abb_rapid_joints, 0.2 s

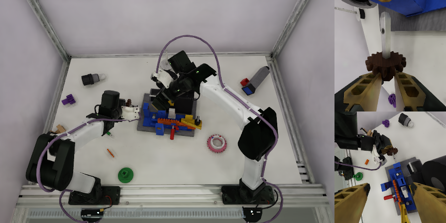R joints 37 108 103 -53 -26 -16, 329 38 220, 11 64 -76, 89 -41 -22, 79. L joints -17 83 40 0 -7 84, 373 218 92, 72 -8 -69, -68 10 -72, 23. Camera -159 -4 966, 49 2 -87, 0 -100 -2
T_ROB_R: MoveAbsJ [37.0,107.7,102.9,-52.9,-26.0,-16.0], vmax, fine, tool0;
T_ROB_R: g_MoveTo 78.6;
T_ROB_L: MoveAbsJ [-16.7,83.1,40.0,-0.3,-6.9,84.4], vmax, fine, tool0;
T_ROB_L: g_MoveTo 23.5;

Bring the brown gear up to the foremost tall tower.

T_ROB_R: g_MoveTo 79.6;
T_ROB_L: MoveAbsJ [-17.1,83.6,42.8,-6.0,-7.2,82.7], vmax, fine, tool0;
T_ROB_L: g_MoveTo 0.0;
